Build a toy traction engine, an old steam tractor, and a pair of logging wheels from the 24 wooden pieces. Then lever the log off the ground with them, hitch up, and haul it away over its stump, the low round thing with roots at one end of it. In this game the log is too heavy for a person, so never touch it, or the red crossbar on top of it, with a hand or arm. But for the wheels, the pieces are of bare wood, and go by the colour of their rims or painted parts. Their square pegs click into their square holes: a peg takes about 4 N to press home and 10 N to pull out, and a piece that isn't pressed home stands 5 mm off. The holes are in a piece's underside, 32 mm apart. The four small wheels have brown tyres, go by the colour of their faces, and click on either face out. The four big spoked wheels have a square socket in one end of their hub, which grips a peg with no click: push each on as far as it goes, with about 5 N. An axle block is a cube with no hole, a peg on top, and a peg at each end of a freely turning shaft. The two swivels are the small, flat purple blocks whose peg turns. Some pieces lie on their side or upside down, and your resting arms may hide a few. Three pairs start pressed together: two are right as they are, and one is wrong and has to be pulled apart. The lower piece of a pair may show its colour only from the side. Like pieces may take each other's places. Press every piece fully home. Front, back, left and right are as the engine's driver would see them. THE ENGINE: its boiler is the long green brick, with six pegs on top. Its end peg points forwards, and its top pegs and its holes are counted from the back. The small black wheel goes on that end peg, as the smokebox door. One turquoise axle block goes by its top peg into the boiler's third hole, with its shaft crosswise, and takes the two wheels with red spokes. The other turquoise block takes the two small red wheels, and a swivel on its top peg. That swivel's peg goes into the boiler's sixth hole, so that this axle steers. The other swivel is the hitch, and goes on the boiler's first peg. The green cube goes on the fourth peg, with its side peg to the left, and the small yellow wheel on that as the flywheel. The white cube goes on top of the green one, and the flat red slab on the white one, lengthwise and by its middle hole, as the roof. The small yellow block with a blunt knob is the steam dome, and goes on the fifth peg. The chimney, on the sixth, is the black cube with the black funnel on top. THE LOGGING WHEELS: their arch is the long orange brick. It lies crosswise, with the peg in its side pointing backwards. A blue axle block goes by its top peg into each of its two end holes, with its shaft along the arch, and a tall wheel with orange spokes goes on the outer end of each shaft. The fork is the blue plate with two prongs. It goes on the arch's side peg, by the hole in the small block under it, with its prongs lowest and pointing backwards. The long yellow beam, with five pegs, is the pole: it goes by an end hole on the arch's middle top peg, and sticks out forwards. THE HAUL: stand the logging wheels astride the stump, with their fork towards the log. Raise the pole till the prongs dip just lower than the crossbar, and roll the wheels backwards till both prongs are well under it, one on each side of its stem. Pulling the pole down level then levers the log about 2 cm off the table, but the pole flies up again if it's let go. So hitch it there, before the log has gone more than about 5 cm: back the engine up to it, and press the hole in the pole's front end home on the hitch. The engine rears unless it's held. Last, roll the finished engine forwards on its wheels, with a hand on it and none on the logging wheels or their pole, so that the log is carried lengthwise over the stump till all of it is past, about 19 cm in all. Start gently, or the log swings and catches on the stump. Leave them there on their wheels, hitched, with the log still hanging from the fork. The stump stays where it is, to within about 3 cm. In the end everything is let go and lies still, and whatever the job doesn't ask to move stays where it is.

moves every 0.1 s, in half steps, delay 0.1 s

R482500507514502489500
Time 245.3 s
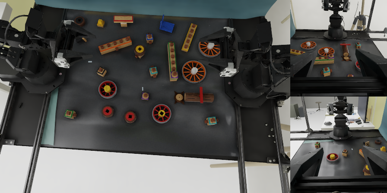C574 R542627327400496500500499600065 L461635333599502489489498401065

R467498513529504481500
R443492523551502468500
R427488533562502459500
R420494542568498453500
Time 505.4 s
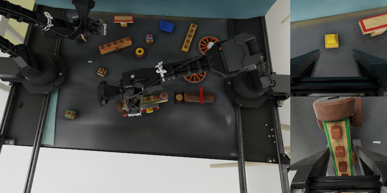C574 R493683299504599487492513599043 L443692397521569569596498472054

R492432504 L499532524
R494454502 L499512512
R494472500 L500500504
R494476500
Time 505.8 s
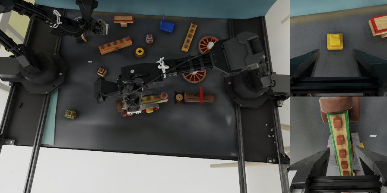C574 R493678299504599487492513599043 L443696399520571568596498473054

R492474500 L496500502
R494476500 L496500502
R496480502 L494500502
R498488500 L494500500
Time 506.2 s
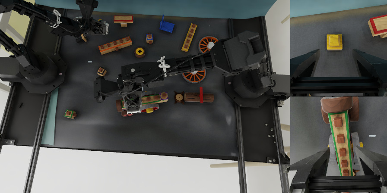C574 R493675299502599487492513599043 L443696400520570568596498473054

R498496500 L496500498
R498500500 L496500498
hold
hold
hold
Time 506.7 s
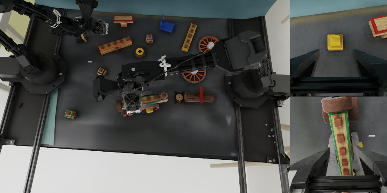C574 R492674299502599487492513599043 L443696400520571568596498473054

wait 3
R521492485502494500500 L503516514
R541482470502490500500 L505532528500498500500
R578474447502482500500 L504540536
R605476429504476498500 L510534538
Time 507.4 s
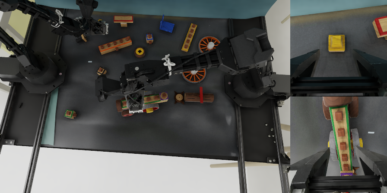C574 R498671297501599488489512599043 L442700403519571568597498475054

R625478426504472500500 L511526532
R633484434506472500500 L511520526
R640494452506474500500 L509512516
R645504464506474498500 L506508510
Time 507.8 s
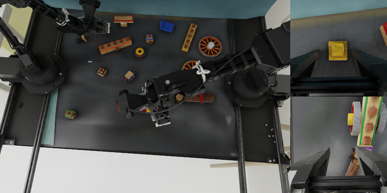C574 R519665286500600490474509596043 L443704406519571568597498474054

R641512478506474498500 L504504506
R638520486506476498500 L504502506
R610526495506480496500 L504502504500500500460
R584530498506484496500 L504502506500500500460
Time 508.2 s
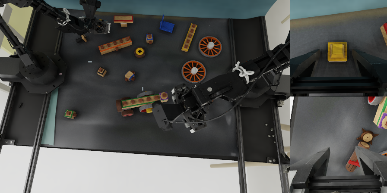C574 R541663283498600491461507592043 L444704407519571568597498474042

R550530500504490494500 L502500504500500500460
R526526501504496494500 L502500502500500500471
R514524499504498492500 L500498502500500500471
R510524500504498492500 L500494500500500498471
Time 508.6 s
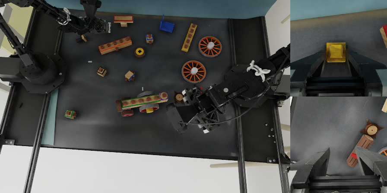C574 R546664284498600492458507591043 L444705407520571568597498474030

R510522500504498494500 L500468500
R508524500504498494500 L502442504502500498490
R506520498504498494500 L520410503506506494490
R506516498504498494500 L540394500506512490490
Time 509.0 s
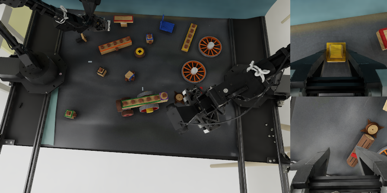C574 R547665284499600492458507591043 L444697408520570568596499472030

R504512500 L585412486503532486490
R502506500 L627434472503548484490
L648458449501562486490
L651466433500570490490
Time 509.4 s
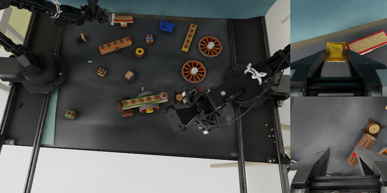C574 R547667283501600493458506590043 L461685405541567562587492451030

L645478418500574496490
L638482408500574498490
L632480398500574498490
L625476390502576496490
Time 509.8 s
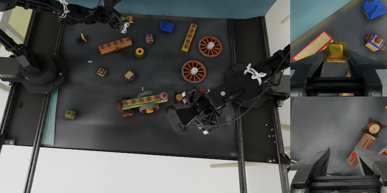C574 R548667283501600494458506590043 L484683392564567538559490419030

L617472381502576494490
L609470375504576492490
L598464368506576490490
L590460362503574488490
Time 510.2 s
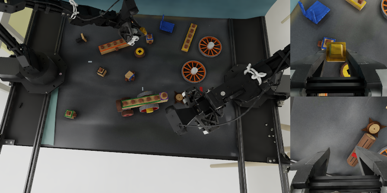C574 R548667283501600494458506590043 L501679373576565508517492402030

L578460352503576488490
L563466345506580490490
L541476342508584496490
L523482337508586500490
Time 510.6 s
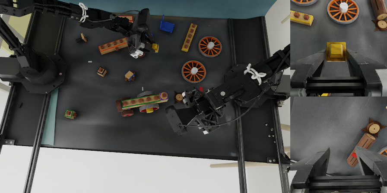C574 R548667283501600494458506590043 L512675350574562474471495405030

L503488340510588502490
L491486340510588502490
L477486349510588502490
L466484355510588502490
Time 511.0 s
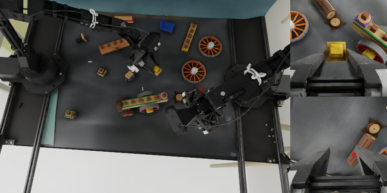C574 R548667283501600494458506590043 L512675325550566445427498432030

L454486370508586502490
L449486382508582502490
L456486410504566502490
L461486434502550502490
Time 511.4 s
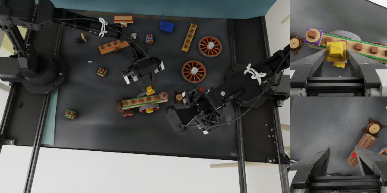C574 R548667283501600494458506590043 L504675306518571432404498473030

L478484459500530498490
L491484476498514496490
L497486484498506498490
L497484484
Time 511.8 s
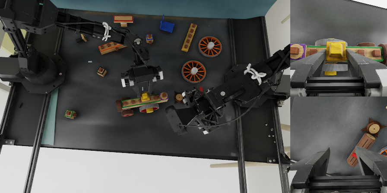C574 R548667283501600494458506590043 L502675303510572431401498484030

L499484486
L499486484
L499486488
L500490490
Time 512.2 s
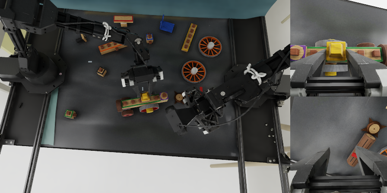C574 R548667283501600494458506590043 L502675302509571430401498485030

L500492494
L500492498
L500494500
L500496500
L500496500
L500496502
L500496502
hold
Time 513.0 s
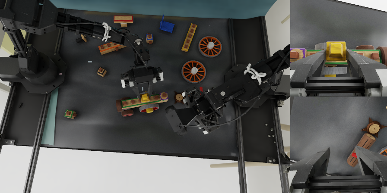C574 R548667283501600494458506590043 L502674302509571430401498485030

hold
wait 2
L492484498506492508490
L482466497513486517490
L468476497525470531490
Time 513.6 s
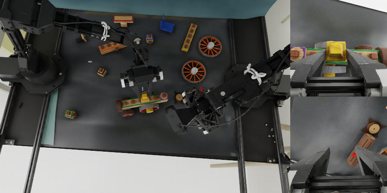C574 R548667283501600494458506590043 L501671302509573433402493480030

L460494500536458538490
L460512508544446536490
L461522514547440530490
L469522521545432518490
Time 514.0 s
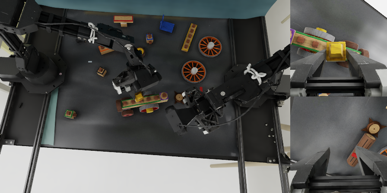C574 R548667283501600494458506590043 L492669303509589455418480446030

L473516525542430510490
L483504527538428496490
L491494526533428487490
L501478518525428471490
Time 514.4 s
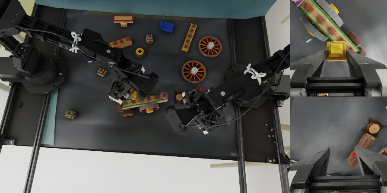C574 R548667283501600494458506590043 L487668305522596483455494411030

L507470514520430463490
L510462502508436454490
L514456497502442448490
L513480487494456450490
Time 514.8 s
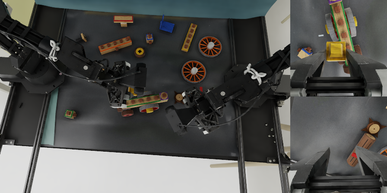C574 R548667283501600494458506590043 L488661304549587503500503400030

L513506481490466454490
L505556484497484472490
L495588488505498488490
L490598490508506498490
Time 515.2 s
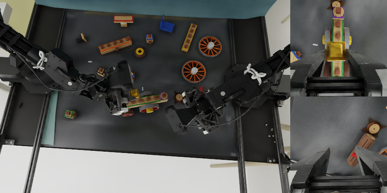C574 R548667283501600494458506590043 L489665300566575507518494402030

L488592493508506504490
L492562496508506504490
L496542500508506504490
L498528504506504504490
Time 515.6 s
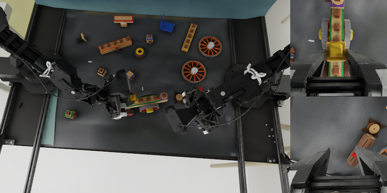C574 R548667283501600494458506590043 L488673299566575507516495401030

L498526504506502504490
L498524504506502504490
L498524504508502504490
L498518504506502502490
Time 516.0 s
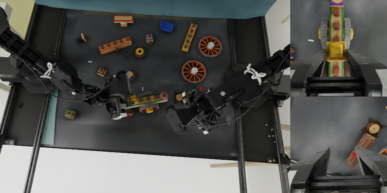C574 R548667283501600494458506590043 L488675299566575508516496401030

L500510502
L500506502
hold
hold
